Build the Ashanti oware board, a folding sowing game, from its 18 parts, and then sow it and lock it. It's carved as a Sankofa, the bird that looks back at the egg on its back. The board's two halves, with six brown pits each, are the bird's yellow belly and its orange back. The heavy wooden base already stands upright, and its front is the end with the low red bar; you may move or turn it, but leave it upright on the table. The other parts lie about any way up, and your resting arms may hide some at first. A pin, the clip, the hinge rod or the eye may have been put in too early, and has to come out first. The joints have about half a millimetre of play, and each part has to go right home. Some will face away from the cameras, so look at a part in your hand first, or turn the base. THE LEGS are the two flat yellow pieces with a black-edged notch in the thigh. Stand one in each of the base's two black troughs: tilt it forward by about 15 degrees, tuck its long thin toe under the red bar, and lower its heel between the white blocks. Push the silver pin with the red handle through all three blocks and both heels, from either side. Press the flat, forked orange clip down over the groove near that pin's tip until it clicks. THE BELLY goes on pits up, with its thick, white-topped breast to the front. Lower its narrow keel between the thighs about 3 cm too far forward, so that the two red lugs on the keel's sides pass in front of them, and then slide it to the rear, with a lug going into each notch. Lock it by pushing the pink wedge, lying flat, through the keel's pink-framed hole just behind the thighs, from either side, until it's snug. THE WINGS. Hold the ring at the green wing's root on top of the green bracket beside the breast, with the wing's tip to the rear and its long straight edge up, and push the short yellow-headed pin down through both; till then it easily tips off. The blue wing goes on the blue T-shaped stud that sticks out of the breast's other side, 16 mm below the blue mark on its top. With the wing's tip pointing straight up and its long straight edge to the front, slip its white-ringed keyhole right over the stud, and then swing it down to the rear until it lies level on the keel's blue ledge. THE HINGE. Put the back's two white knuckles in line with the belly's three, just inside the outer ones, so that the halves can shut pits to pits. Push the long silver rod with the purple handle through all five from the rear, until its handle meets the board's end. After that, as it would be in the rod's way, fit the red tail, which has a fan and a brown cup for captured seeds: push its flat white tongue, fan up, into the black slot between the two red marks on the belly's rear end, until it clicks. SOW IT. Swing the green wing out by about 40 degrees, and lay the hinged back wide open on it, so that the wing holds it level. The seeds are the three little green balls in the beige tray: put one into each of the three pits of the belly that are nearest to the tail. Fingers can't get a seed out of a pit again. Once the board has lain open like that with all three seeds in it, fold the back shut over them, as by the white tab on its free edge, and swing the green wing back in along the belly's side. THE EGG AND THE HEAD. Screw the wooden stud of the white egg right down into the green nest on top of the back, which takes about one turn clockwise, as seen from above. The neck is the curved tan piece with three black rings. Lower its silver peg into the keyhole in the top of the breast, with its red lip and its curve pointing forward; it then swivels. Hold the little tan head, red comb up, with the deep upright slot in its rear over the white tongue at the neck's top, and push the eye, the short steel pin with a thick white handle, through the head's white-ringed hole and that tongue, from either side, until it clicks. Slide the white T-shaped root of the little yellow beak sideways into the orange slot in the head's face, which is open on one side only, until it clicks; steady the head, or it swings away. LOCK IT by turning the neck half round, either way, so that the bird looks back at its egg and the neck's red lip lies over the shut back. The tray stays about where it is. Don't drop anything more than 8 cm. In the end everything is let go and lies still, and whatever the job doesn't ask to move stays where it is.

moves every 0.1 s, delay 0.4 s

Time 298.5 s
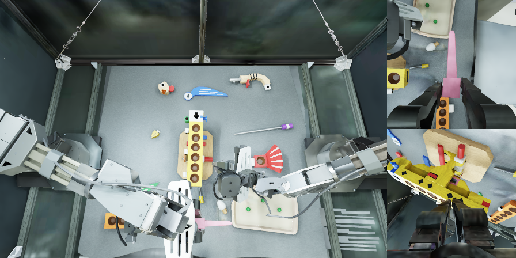C571 R514675283430562535498547412000 L504644242530595487503485401022

R494509507 L474471529
R495505506 L472481531500498500490
R495502505 L470489532500497501490
R496500504 L469493531
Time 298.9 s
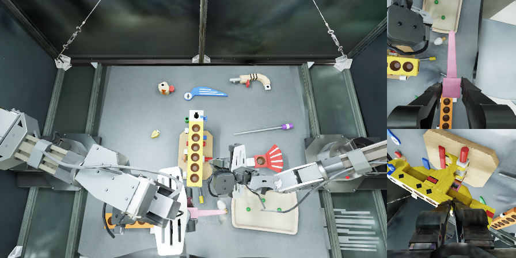C571 R512679285430562536500549413000 L498634250528595488508485401022

R496500504 L469500531501498500490
R496499504 L469508531
R496499504 L471512530501498499490
R497500503 L474518529502498498490
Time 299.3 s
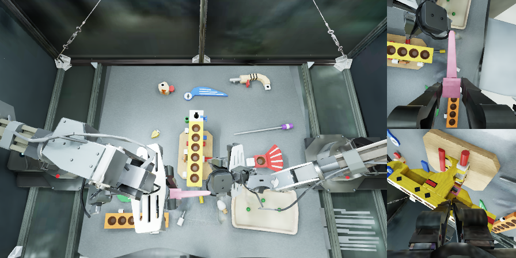C571 R512681285431562536500550413000 L489629260528595488511485402022

R498500502 L476525528502498497490
L478528526502499497490
L482532525503499497490
L485535523503499497490
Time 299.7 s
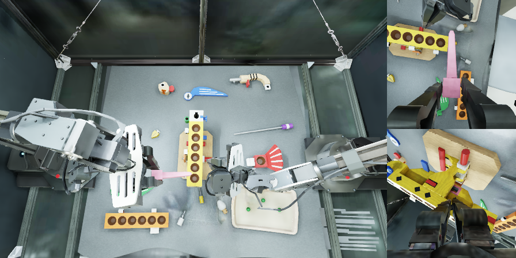C571 R511681286431562536499549413000 L477633271531595491512486402022

L486537521503500497490
L489540520504500496490
L492542519504501496490
L493542517504501496490
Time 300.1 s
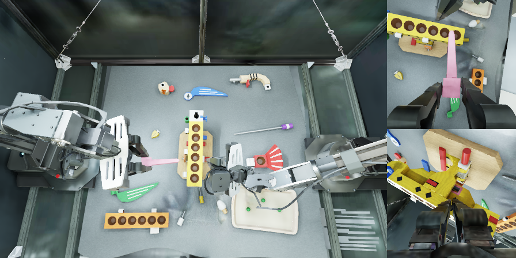C571 R511681286431562536499549413000 L472641277535593493512488402022

L496543516504501496490
L498545515505501497490
L500544513505502497490
L501544511504502497490
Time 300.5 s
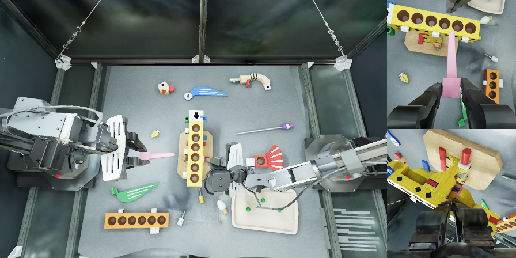C571 R511681286431562536499549413000 L468654283541591496511491401022

L503546510504502498490
L502539508503502499490
L503538506503502500490
L504537505502502500490
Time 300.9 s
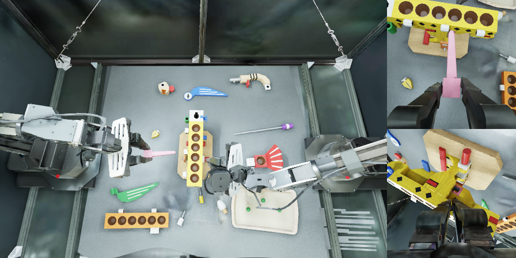C571 R511681286431562537499549413000 L469667287547588500508495400022

L502532504
L502527503
L501525502501500501490
L500524502
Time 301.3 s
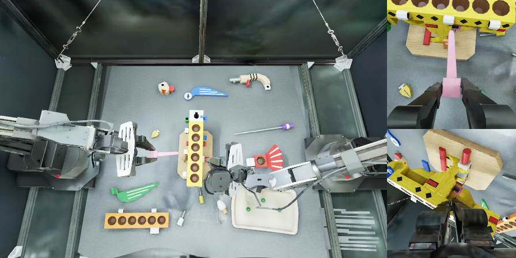C571 R511681286431562537499549413000 L471680289550587501505498400022

L499519501
L500516500
L500514500
L501514500
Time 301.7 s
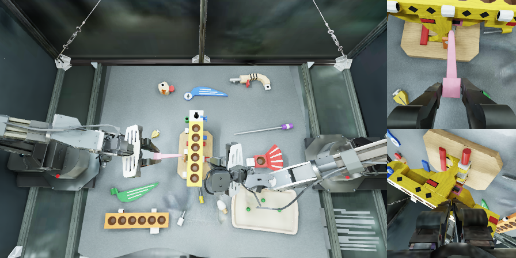C571 R511681286431562537499549413000 L472685289551586501505499400022

L500511500
L501509500
L503507500
L505506500
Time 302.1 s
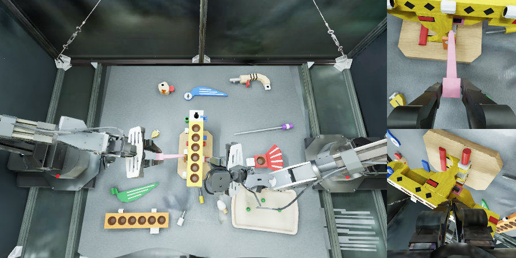C571 R511681286431562537499549413000 L474688289551586501505499400022

L504503500
L502502500
L501502500
L501502500
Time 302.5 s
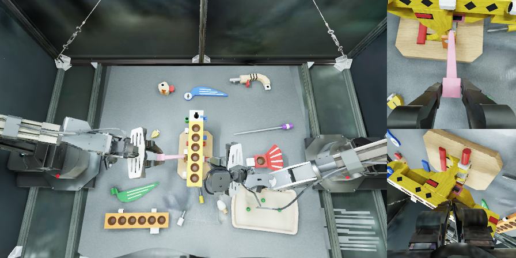C571 R511681286431562537499549413000 L475690289550587502505499400022

L501502500
L501502500
hold
hold
hold
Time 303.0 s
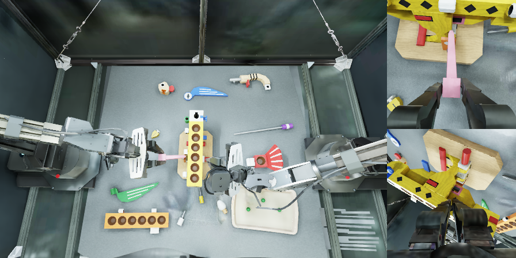C571 R511681286431562537499549413000 L475690289550587502505499400022

hold
hold
L500501500500501500490
L500501500500502500490
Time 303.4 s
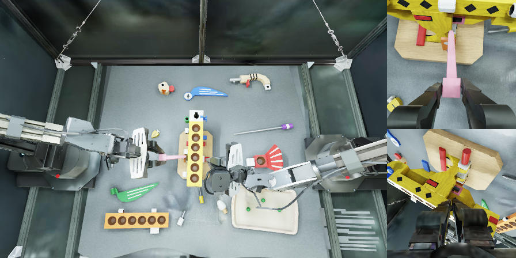C571 R511681286431562537499549413000 L475690289549587502505499400022

L500501499
L501501500500502500490
hold
L500501502
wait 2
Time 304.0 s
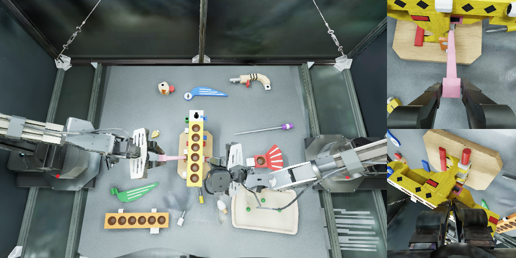C571 R511681286431562537499549413000 L475691289549587500503499400022

hold
hold
hold
R497500501 L503500500
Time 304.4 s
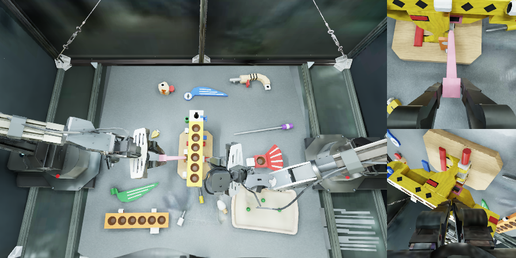C571 R511681286431562537499549413000 L475691289549587500502499400022

R494501501 L506499499
R492501502 L508498499
R492500502 L508497499
R495500502 L507497499
